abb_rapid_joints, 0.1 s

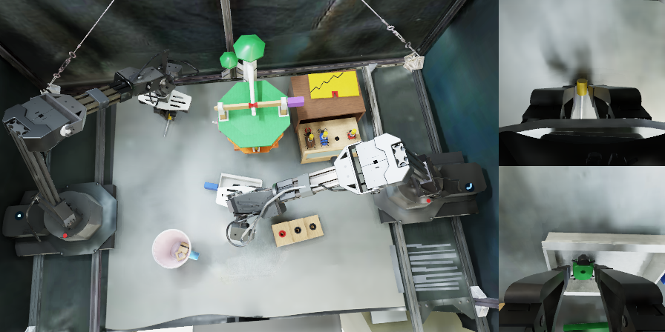R joints 4 34 -5 -20 68 -62, 35 -14 19, 31 -9 -95, 24 97 -1, 26. L joints 48 24 13 3 56 -28, 301 213 13, -1 6 -100, -28 -96 -6, 11. Camera -184 -12 1019, 28 -1 -96, -9 -100 -1
T_ROB_R: MoveAbsJ [4.3,33.9,-4.6,-19.8,67.9,-62.1], vmax, fine, tool0;
T_ROB_R: g_MoveTo 26.5;
T_ROB_L: MoveAbsJ [48.4,23.8,12.8,3.4,55.8,-28.2], vmax, fine, tool0;
T_ROB_L: g_MoveTo 11.1;

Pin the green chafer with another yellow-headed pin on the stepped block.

T_ROB_R: MoveAbsJ [5.2,31.7,-6.1,-19.0,70.9,-61.8], vmax, fine, tool0;
T_ROB_R: g_MoveTo 0.0;
T_ROB_L: MoveAbsJ [48.7,24.3,12.7,3.2,55.8,-28.3], vmax, fine, tool0;
T_ROB_L: g_MoveTo 0.0;
